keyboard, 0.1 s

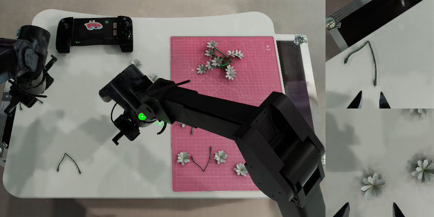R -58 791 335, -25 94 23, 68 0 74, 42. L -312 788 405, -29 94 18, 54 0 84, 17. Camera 845, 1 91 42, 100 -1 0

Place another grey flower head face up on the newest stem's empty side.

R> a1 f10 w1
